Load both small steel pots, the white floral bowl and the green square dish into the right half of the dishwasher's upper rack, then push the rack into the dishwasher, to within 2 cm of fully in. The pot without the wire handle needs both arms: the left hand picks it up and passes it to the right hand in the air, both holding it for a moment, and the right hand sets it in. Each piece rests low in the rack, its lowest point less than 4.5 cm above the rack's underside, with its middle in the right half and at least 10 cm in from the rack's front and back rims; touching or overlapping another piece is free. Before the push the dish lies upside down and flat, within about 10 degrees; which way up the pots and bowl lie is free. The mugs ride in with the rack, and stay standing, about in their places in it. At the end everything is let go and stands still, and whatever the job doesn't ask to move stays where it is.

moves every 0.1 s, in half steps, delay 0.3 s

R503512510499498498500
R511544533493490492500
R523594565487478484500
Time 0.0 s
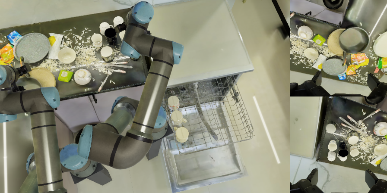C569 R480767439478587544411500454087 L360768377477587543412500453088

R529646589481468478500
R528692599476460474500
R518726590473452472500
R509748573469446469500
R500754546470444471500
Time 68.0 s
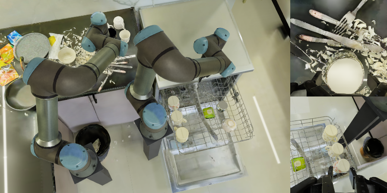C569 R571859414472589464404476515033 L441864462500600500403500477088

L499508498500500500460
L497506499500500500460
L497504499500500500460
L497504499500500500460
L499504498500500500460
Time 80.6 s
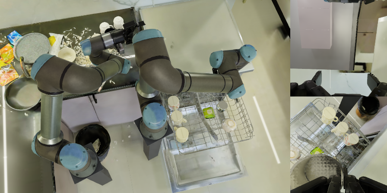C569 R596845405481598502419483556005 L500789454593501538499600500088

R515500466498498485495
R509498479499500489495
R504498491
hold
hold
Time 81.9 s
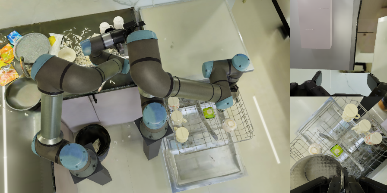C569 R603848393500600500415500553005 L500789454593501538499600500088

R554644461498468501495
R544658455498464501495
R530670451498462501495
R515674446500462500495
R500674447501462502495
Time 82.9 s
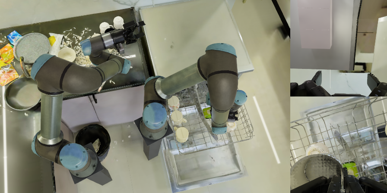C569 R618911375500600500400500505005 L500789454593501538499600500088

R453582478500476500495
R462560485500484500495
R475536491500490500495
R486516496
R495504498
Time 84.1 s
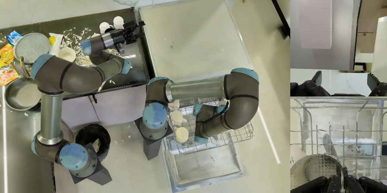C569 R606938367500600500402500479005 L500789454593501538499600500088

R500534500
R502534499
R502532499
R502524499
R501516502
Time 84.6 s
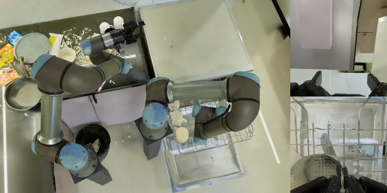C569 R605945367500600500402500479005 L500789454593501538499600500088

R503508501500500500521
R503504501500500500521
R502500499500500500521
R500500500500500500510
hold
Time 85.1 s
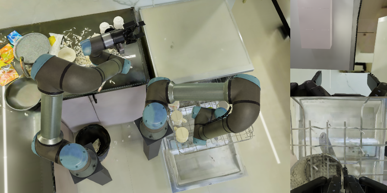C569 R606950367500600500402500479010 L500789454593501538499600500088

hold
R500476500
R500452500
R502418492505500502500
R507404484508500502500
R514406460521500504493
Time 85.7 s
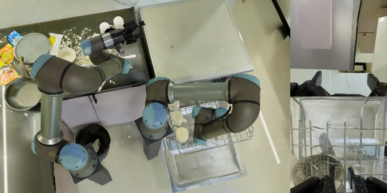C569 R606948367500600500402500479026 L500789454593501538499600500088

R520422441531500506493
R523432426539502508488
R521432427539500508494
R524432427539500508490
R523434426540500505494
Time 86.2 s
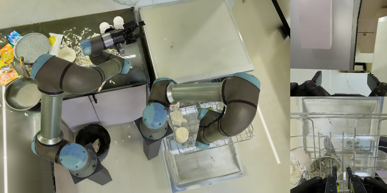C569 R607930360496599514402499479019 L500789454593501538499600500088

R525434426538502506490
R524434427538500506494
R521444440531500506492
R516454450525500504500
R508474473513500502500
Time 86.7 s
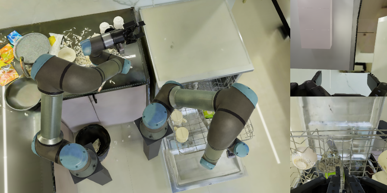C569 R612915344490589544402499480006 L500789454593501538499600500088

R506488485
hold
hold
hold
R505514493
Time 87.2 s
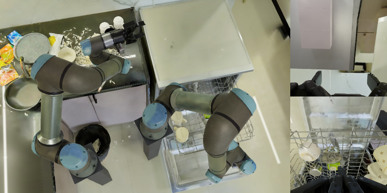C569 R614908336488582556402499479001 L500789454593501538499600500088

R511554475
R518608458
R516654447
R508670452
R497658463
R493612479
R494554490
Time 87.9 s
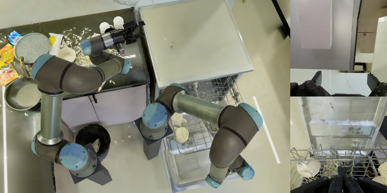C569 R617927329488582556402500479001 L500789454593501538499600500088

R496514497
hold
hold
hold
R497500511
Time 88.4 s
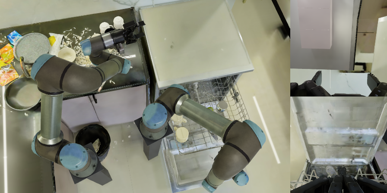C569 R617945325488582556402500479001 L500789454593501538499600500088

R495500524
R492500534
R493500533
R493500533
R495500532
R493500533
R493498536
R494498526
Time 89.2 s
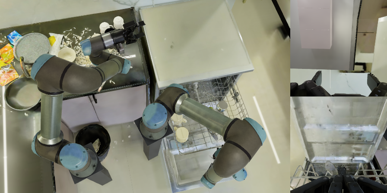C569 R615946332488582556402499479001 L500789454593501538499600500088

R494498526
R496500525
R493500533
R493500536
R491500537
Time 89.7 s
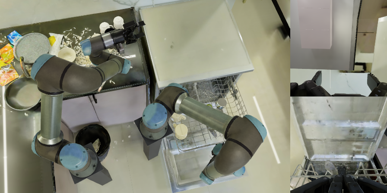C569 R614946338488582556402499479001 L500789454593501538499600500088

R491500537
R491500537
R491500537
R494502526
R493502524
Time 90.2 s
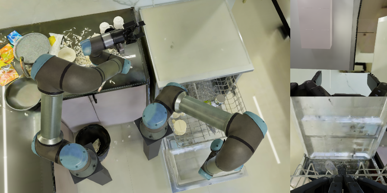C569 R612945345488582555402500479001 L500789454593501538499600500088

R492502527
R491500537
R489500538
R490500535
R490500535
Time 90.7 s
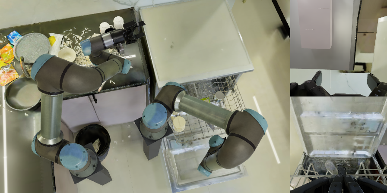C569 R611946351488582555402500479001 L500789454593501538499600500088

R491502537
R491502537
R492502527
R491500525
R492500527
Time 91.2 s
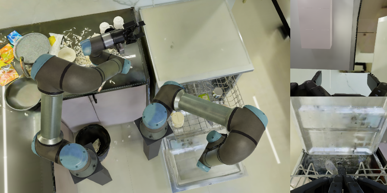C569 R609946358488582555402500479001 L500789454593501538499600500088

R491500537
R491500537
R490500535
R490500535
R490502535
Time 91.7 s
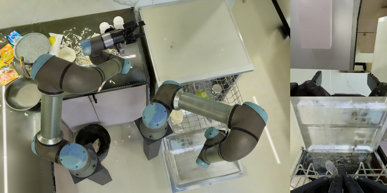C569 R608946364488582555402500479001 L500789454593501538499600500088

R491502537
R492502527
R492500527
R492500527
R490500535
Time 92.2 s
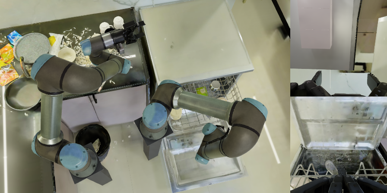C569 R606946372488582556402500479001 L500789454593501538499600500088

R490500535
R490500535
R490500535
R488500536
R488500536
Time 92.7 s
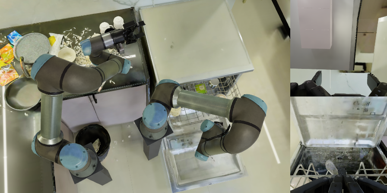C569 R605946378488582555402500479001 L500789454593501538499600500088

R492500527
R491502525
R492502527
R490500535
R490500535
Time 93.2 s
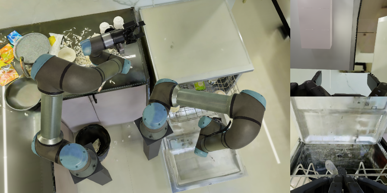C569 R603946384488582556402500479001 L500789454593501538499600500088

R490500535
R490502535
R490500535
R490500535
R491500525
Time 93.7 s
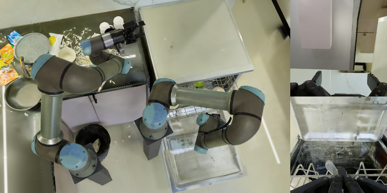C569 R602946391488582556402500479001 L500789454593501538499600500088

R491500525
R492500527
R490500535
R490500535
R490500535
